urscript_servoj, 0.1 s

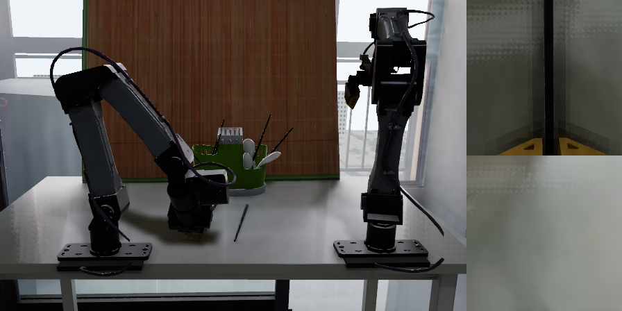R joints -13 77 97 -84 -7 -11, 272 -354 296, 44 2 -90, 0 -100 -2, 93. L joints -95 79 28 -34 -37 -82, 83 112 19, 60 -13 -79, -20 -98 1, 4. Camera -950 37 483, 97 -1 -26, -2 -100 0
servoj([-0.2322, 1.3490, 1.6851, -1.4622, -0.1200, -0.1996]) # right
rq_move(0) # right
servoj([-1.6550, 1.3797, 0.4941, -0.5915, -0.6517, -1.4302]) # left
rq_move(243) # left

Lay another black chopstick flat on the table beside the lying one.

servoj([-1.6536, 1.3859, 0.4605, -0.5717, -0.6876, -1.4573]) # left
rq_move(255) # left
